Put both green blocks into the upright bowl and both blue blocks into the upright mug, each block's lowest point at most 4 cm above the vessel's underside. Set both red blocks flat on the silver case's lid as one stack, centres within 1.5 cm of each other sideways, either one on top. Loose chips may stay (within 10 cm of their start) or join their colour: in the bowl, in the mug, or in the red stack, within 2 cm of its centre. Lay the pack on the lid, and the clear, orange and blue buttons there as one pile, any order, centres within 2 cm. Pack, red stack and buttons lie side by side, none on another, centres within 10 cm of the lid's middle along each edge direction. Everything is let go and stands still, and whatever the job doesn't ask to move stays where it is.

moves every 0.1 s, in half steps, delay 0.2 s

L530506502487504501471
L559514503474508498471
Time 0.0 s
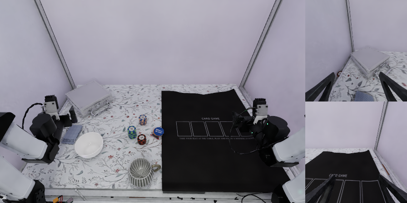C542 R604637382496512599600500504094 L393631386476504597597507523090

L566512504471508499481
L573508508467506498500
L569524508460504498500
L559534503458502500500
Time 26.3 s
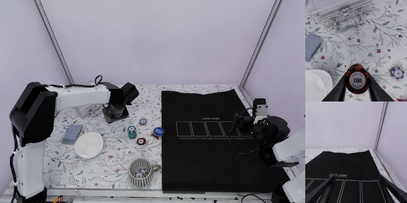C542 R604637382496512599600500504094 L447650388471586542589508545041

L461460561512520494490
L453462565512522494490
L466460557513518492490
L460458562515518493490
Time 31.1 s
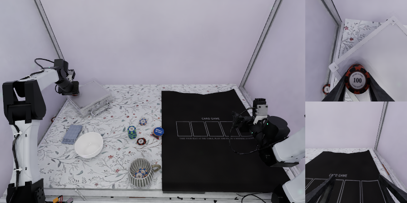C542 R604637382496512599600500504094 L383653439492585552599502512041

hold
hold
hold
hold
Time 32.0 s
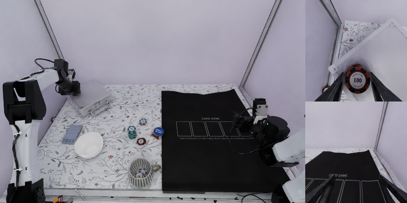C542 R604637382496512599600500504094 L383653440492585552599502512055

hold
L500472500
L500446500
L500422497
L501410491
L508424479497502500500
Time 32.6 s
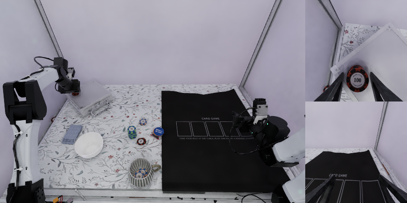C542 R604637382496512599600500504094 L383645442492583555599502512056

L516444467496502499500
L540482445486506499500
L559486432483510500500
L576474426484512501500
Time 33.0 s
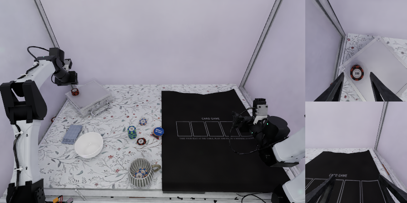C542 R604637382496512599600500504094 L384641440493585553599502511056

L586460429489514502500
L585458431492514504500
L576464429492512504500
L571476426492512504500
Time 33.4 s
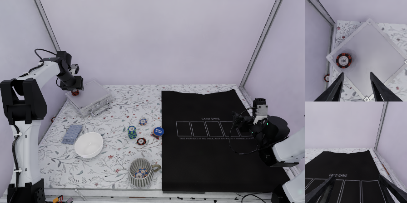C542 R604637382496512599600500504094 L398642431498589546600502502056

L568480426492510504500
L567480428492510504500
L570476434495510504500
L570476434496508505500
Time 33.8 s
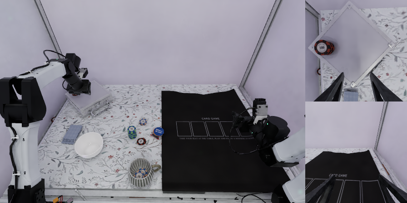C542 R604637382496512599600500504094 L410643422500592540600503493056

L568478430495508504500
L568480430495506504500
L566480432495506504500
L563484430493506503500
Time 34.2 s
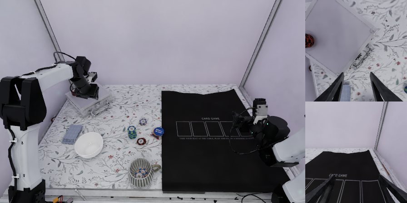C542 R604637382496512599600500504094 L423644414502593536599503485056

L563486427492506504500
L561488423490506503500
L561488423489506505500
L560488420489506505500
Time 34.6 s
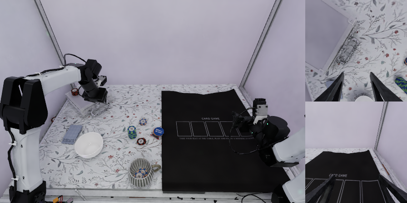C542 R604637382496512599600500504094 L433645407504594533598503478056

L560488420489504505500
L557490418489504505500
L556490419489504505500
L555490421489504505500
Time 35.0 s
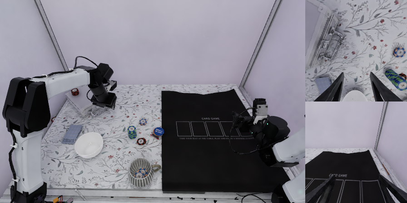C542 R604637382496512599600500504094 L446647398506596528596503471056

L552490421488504506500
L552492421488506506500
L552494421488506506500
L547496428488504506500
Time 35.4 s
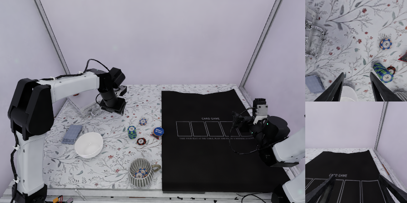C542 R604637382496512599600500504094 L459648388507597522593502464056

L531494443491500506500
L524496453491500506500
L518496461491498506500
L519498464491500506500
